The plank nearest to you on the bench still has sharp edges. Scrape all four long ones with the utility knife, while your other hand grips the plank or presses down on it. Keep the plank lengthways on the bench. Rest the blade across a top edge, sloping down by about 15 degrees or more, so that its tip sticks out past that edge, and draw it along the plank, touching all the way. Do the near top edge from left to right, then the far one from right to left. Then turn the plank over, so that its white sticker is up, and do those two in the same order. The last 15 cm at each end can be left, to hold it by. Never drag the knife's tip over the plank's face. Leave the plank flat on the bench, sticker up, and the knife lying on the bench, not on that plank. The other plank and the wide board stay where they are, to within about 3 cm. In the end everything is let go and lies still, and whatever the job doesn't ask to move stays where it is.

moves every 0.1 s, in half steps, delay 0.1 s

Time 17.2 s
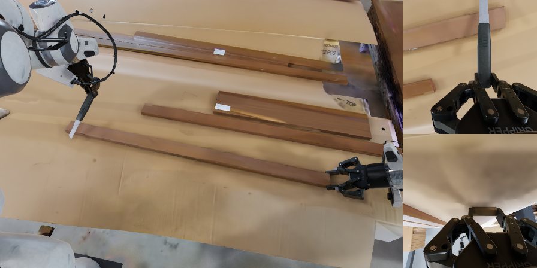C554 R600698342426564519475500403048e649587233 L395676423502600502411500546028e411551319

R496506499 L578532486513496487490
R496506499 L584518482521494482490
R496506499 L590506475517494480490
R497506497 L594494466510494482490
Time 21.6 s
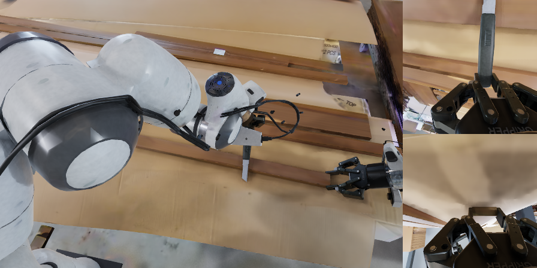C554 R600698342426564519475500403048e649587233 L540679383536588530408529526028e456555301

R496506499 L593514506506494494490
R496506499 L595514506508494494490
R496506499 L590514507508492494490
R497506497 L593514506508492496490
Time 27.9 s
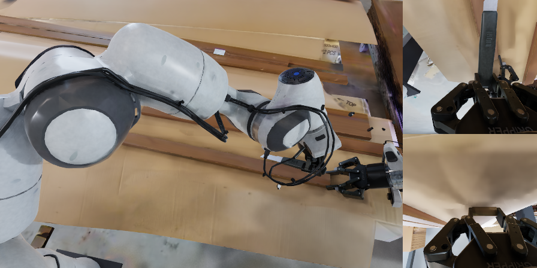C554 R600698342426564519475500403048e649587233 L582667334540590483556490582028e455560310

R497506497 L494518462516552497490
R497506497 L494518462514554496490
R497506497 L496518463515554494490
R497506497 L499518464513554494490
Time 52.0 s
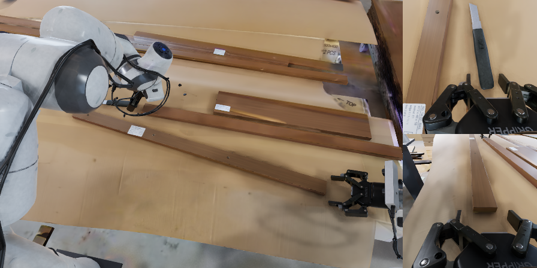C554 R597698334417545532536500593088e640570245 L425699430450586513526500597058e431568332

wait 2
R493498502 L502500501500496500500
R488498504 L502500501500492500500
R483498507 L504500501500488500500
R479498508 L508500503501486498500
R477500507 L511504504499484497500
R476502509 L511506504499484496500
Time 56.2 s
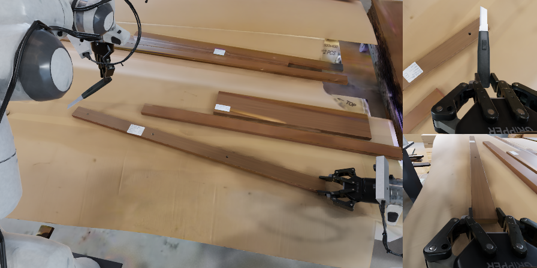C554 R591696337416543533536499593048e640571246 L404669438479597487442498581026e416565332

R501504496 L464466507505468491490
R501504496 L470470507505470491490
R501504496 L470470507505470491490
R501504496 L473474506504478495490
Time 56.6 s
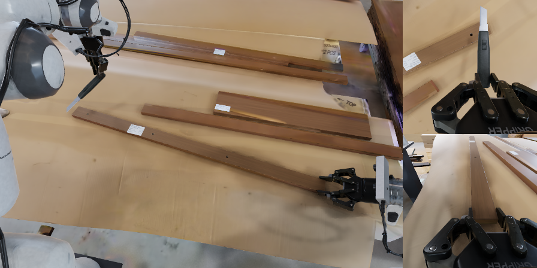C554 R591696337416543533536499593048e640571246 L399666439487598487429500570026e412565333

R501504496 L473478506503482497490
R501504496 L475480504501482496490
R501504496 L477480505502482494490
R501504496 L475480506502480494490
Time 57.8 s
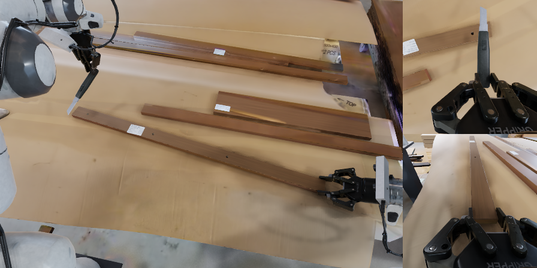C554 R591696337416543533536499593048e640571247 L394663441496599488417503555027e408565333

R501504496 L490486499
R501504496 L492490497
R501504496 L495494496
R501504496 L499496496
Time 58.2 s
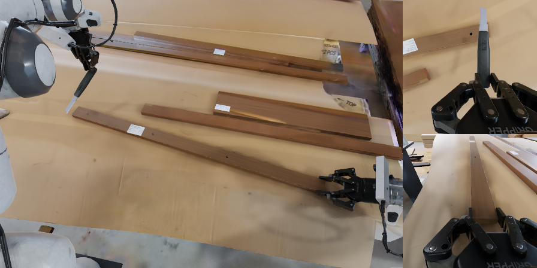C554 R591696337416543533536499593048e640571247 L392662442495599488416502555027e408565333

R501504496 L501496496
R501504496 L501496496
R501504496 L501496496
R501504496 L501496496
R501504496 L501496496
R501504496 L501496496
R501504496 L501496496
R501504496 L501498496
R501504496
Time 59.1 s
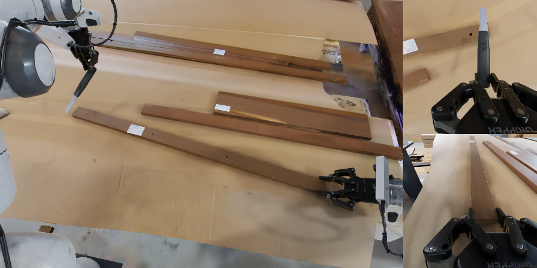C554 R591696337416543533536499593048e640571247 L392662442495599488416502554027e408565333

R501504496
R501504496 L501502496
R501504496 L501502496
R501504496 L515510492496516505490
R501504496 L530518487494532511490
R501504496 L541524484494548517490
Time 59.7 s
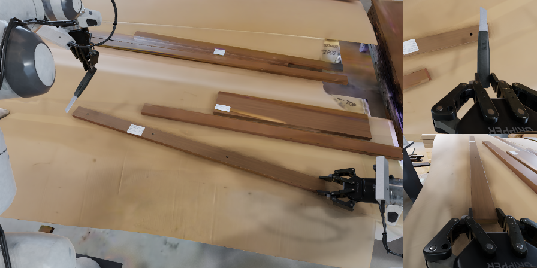C554 R591696337416543533536500593048e640571247 L393662441495599488417503556027e409565333

R501504496 L542528482495556522490
R501504496 L541528484497560522490
R501504496 L537526485497560522490
R501504496 L532526485497562520490
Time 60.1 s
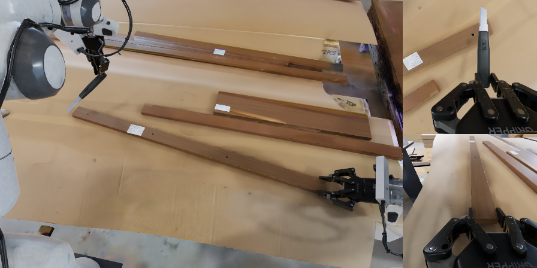C554 R591696337416543533536500593048e640571247 L402666438484598486433499574027e414564332

R501504496 L532526487497562520490
R501504496 L532530487497562520490
R501504496 L534530486497562522490
R501504496 L536532487495562522490
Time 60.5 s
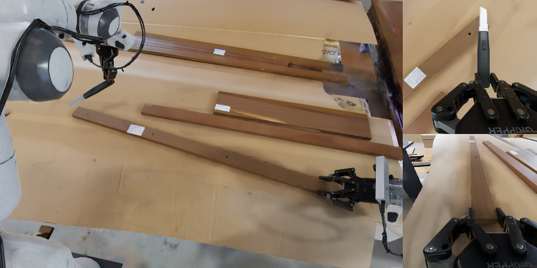C554 R591696337416543533536500593048e640571247 L408671436472595490455496589026e419563331

R501504496 L537534489496562520490
R501504496 L539536490496562520490
R501504496 L539540492496562520490
R501504496 L539546492496562520490
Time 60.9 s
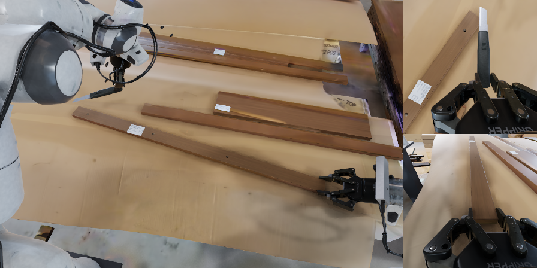C554 R591696337416543533536500593048e640571247 L415677433461592496481497598026e423562330

R501504496 L540550492496564520490
R501504496 L538558494496558518490
R501504496 L532560498497552514490
R501504496 L522552503499540510490
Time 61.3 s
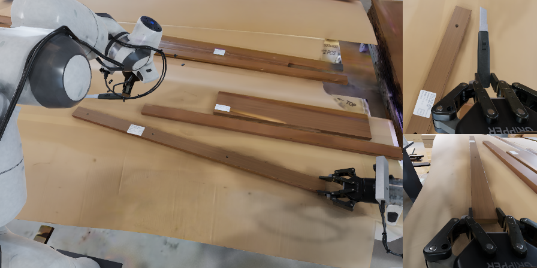C554 R591696337416543533536500593048e640571247 L421685430453588505508499600026e427562329

R501504496 L513550511499532508490
R501504496 L507548517500526506490
R501504496 L506542521500520506490
R501504496 L503540522501518504490
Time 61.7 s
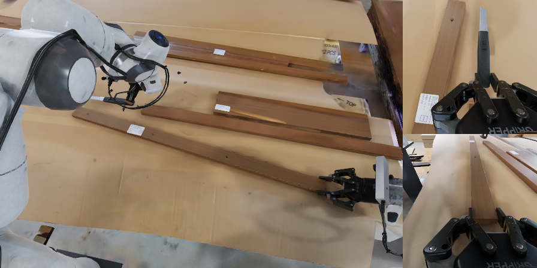C554 R591696337416543533536500593048e640571247 L424690428451587509518500598026e429563329

R501502496 L503536522501516504490
R501502496 L503530524501514504490
R501502496 L503522524501512504490
R501502496 L502516526503512503490
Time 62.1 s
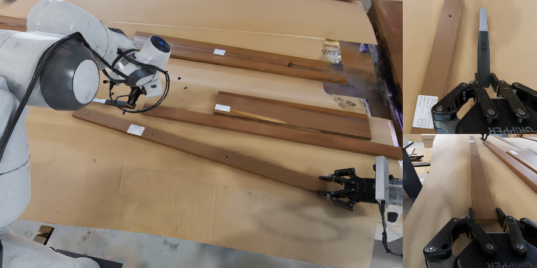C554 R591696337416543533536500593048e640571247 L424694427451587509520501598026e429565330

R501502496 L501514528503512503490
R501502496 L501512528503512503490
R501502496 L499512527503512503532
R501502496 L501512523501510503532
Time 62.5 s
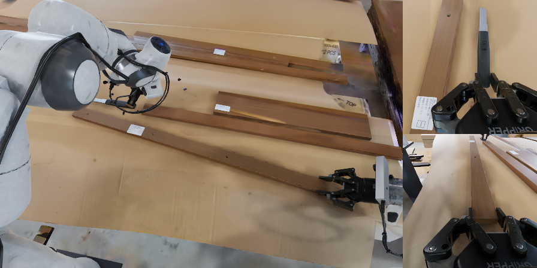C554 R591696337416543533536500593048e640571247 L424694428451586511522501597026e429565330

R501502496 L502510520501506503532
R501502496 L501506515499504502521
R501502496 L503504509500502500509
R501502496 L501502504
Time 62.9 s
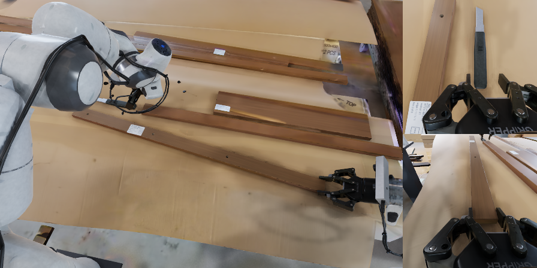C554 R591696337416543533536500593048e640571247 L424696430450586513526501597058e430567331

R501502496
R501502496
R501502496 L499498497
R501502496 L499498496
R501502496 L499498496
R501502496 L499498496
R501502496 L501504496
R501502496 L502510494
R501502496 L504514493
R501502496 L504520493
R501502496 L504518493
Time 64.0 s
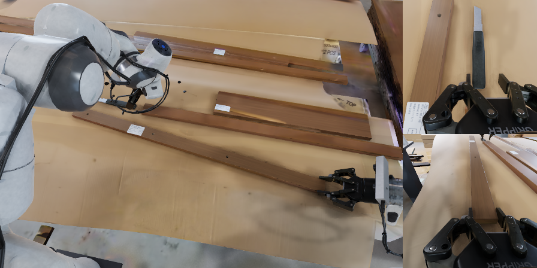C554 R591696337416543533536500593048e640571247 L425697431450586513526501597058e430568332

R501502496 L504514495
R501502496 L504510495
R501502496 L503506497
R501502496 L503504497
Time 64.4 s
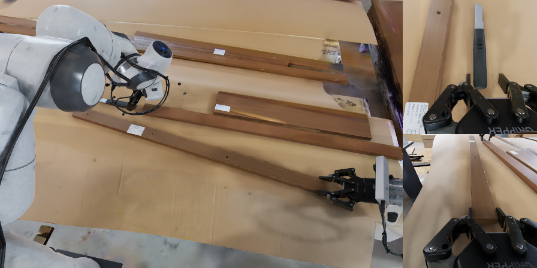C554 R591696337416544533536500593048e640571247 L425698430450586513527501596058e430568332

R501502496 L503504497
R501502496 L503504497
R501502496 L503504497
R501502496 L501502496
R501502496 L501502498
R501502496
R501502496
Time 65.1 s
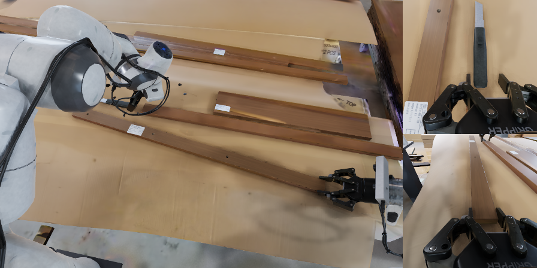C554 R591696337416544533536500593048e640571247 L425699430450586513526501597058e430568333

R501502496
R501502496 L500498494
R501502496 L502496488
R501502496 L503494484501502498500
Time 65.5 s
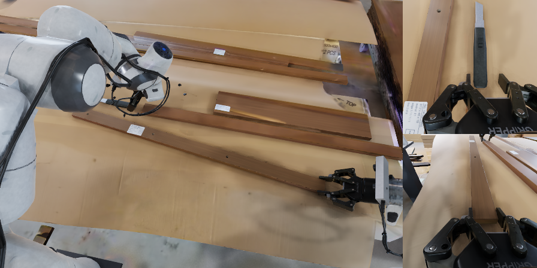C554 R591696337416544533536500593048e640571247 L425699430450586513526500597058e430568333

R501502496 L503490480
R501502496 L500488481
R501502496 L499484483
R501502496 L499484485498502499460
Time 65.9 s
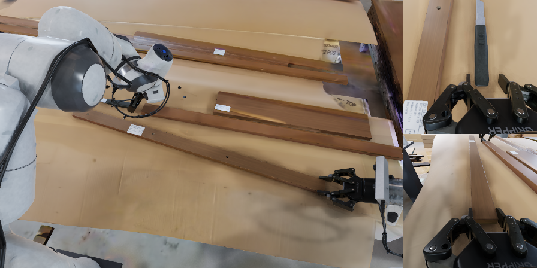C554 R591696337416544533536500593048e640571247 L426700429451586514527500596058e430568332

R501502496 L499484485498502499460
R501502496 L497484484498502499460
R501502496 L496488480497500501461
R501502496 L496490482497500501472
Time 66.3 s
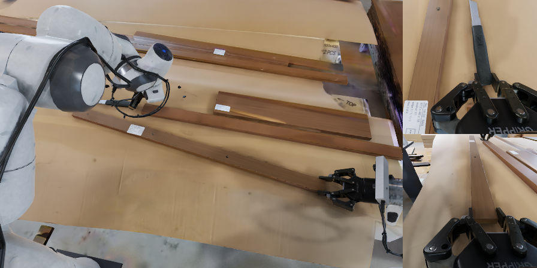C554 R591696337416544533536500593048e640571247 L426699429451586514527500596029e430568332

R501502496 L497490489498500499472
R501502496 L499490496498500499472
R501502496 L500490500
R501502496 L501492504
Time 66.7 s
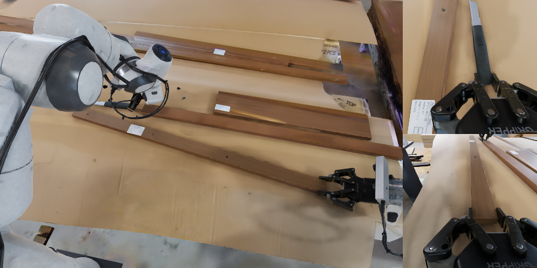C554 R591696337416544533536500593048e640571247 L425698427451586513527500596028e430566331

R501502496 L501496503
R501502496
R501502496
R501502496
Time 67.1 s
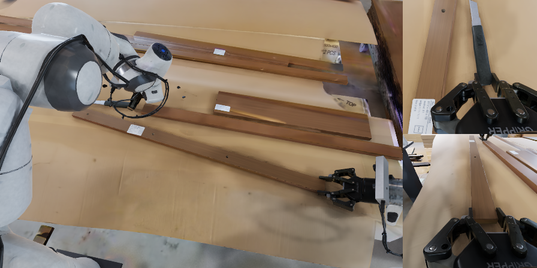C554 R591696337416544533536500593048e640571247 L426697427451586514527500596028e430566331

R501502496
hold
hold
hold
hold
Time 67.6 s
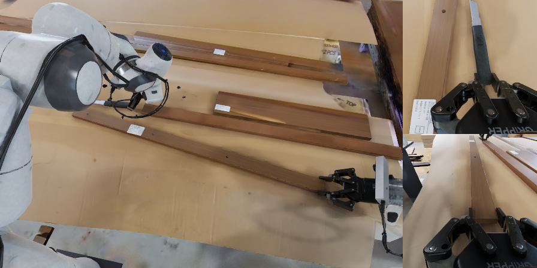C554 R591696337416544533536500593048e640571247 L425698427451586513527501596028e430566331

hold
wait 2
L501500504
L501500504
hold
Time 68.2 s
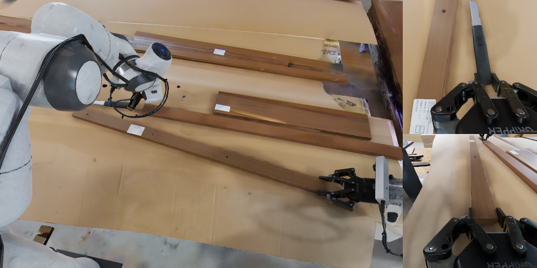C554 R591696337416544533536500593048e640571247 L425697427451586513527501596028e429566331

hold
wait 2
L497476501500498500490
L494448504501494498490
L480414508503480492490
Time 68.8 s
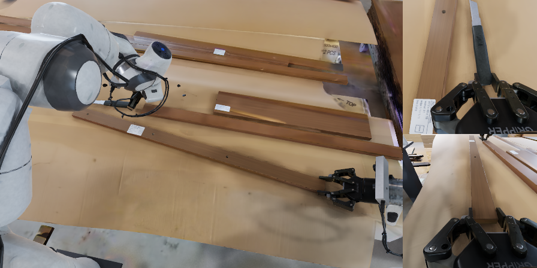C554 R591696337416544533536500593048e640571247 L425697428451586513526501596028e429565330

L469388511506468489490
L456388513507458485490
L451400513507452485490
L449424515506450483490
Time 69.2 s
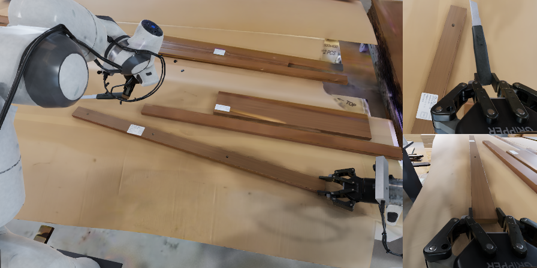C554 R591696337416544533536500593048e640571247 L421682430454589506510498600028e426561328

L453444516508450484490
L454458518508448484490
L456464519509446486490
L457468522509444486490
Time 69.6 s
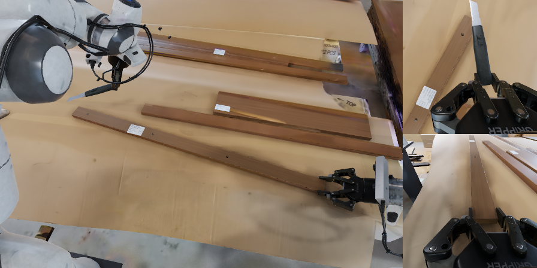C554 R591696337416544533536500593048e640571247 L413673432463593497485497599028e421558327

L456470523509442486490
L456474525509442486490
L455480529509442486490
L451484532508442488490
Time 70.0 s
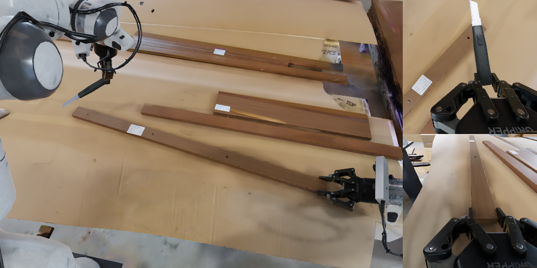C554 R591696337416544533536500593048e640571247 L406666434473596491459497591028e416559327

L451490534506440487490
L465500529504456493490
L467502529504460493490
L472504529504462495490
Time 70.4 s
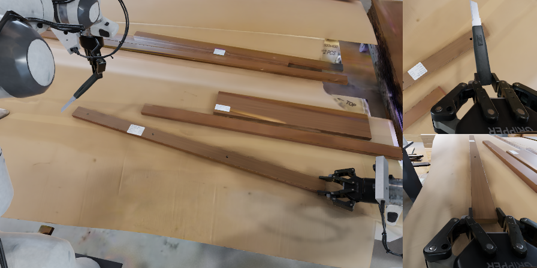C554 R591696337416544533536500593048e640571247 L400663436484598488439500579028e412560329

L472504527504460495490
L473504523504470499490
L474506521504472499490
L477506518503474499490
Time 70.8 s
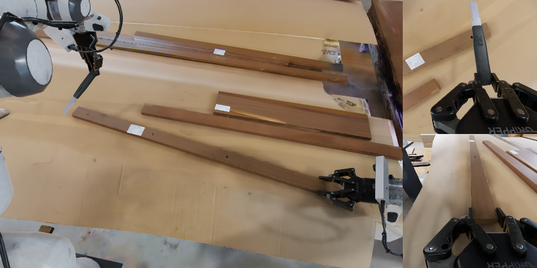C554 R591696337416544533536500593048e640571247 L397662438490599488428502570028e409562330

L477506518503472499490
L475506519503472499490
L472506520502472501490
L475506519502476501490
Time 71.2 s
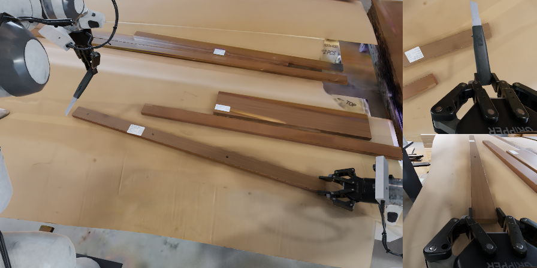C554 R591696337416544533536500593048e640571247 L395661439495599488422503562028e408562331

L482508517501482503490
L487510515501486504490
L490512511501488504490
L492512510501490504490
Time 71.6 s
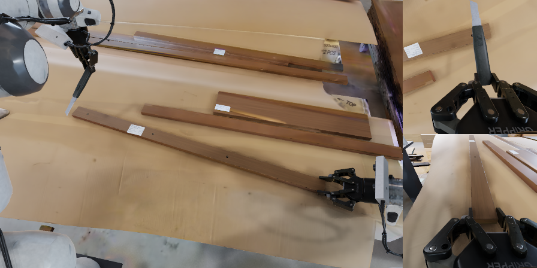C554 R591696337416544533536500593048e640571247 L393660440497599488419504558028e407563331

L492512510501490504490
L492512510501492504490
L493508508
L496504505
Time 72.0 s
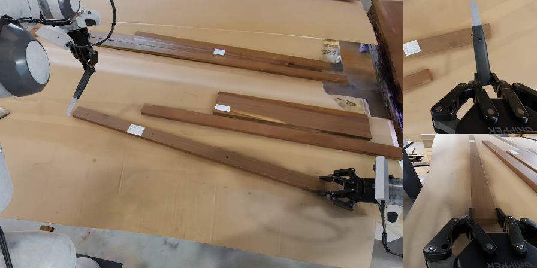C554 R591696337416544533536500593048e640571247 L393661441496599488417504555028e407564332

hold
hold
hold
hold
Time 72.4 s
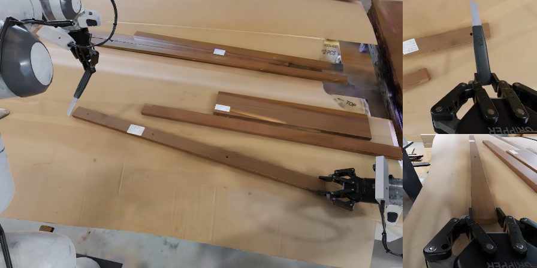C554 R591696337416544533536500593048e640571247 L393662442495599488416503554028e407565333

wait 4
L511520497497502501490
L522542499
L532562498
L539576498497500503490
L544580496
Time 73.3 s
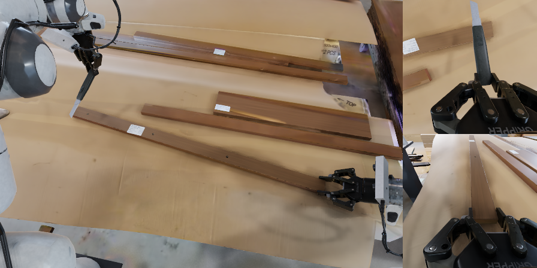C554 R591696337416544533536500593048e640570247 L395666441495599487416503555028e408566334

L547576492
L558562483503500499490
L570550475506500496490
L578530469513498487490
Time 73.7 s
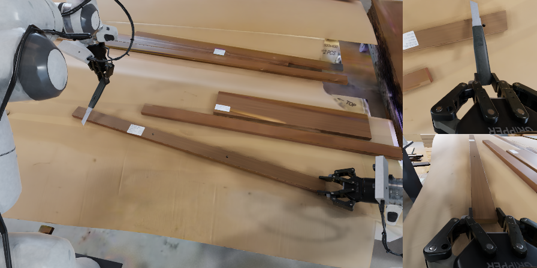C554 R591696337416544532536500593048e639570247 L403677440495599486416503555028e411569336

L582512462521496482490
L588496451516494482490
L594484440511494485490
L592480438506494487490
